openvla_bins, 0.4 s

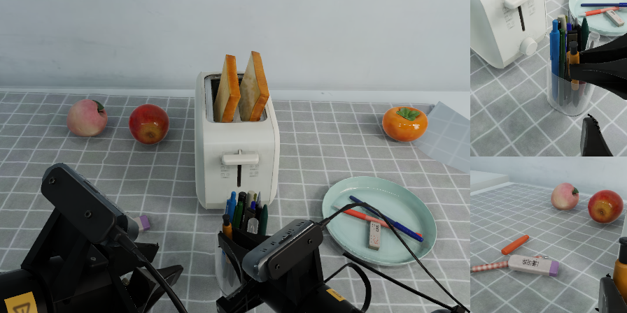R -5 104 491, -65 -41 64, 76 -41 51, 10. L -75 105 378, 53 1 85, 75 47 -47, 28. Camera 525, 3 -74 -67

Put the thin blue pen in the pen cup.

128 128 128 128 128 128 64 128 128 128 128 128 128 71
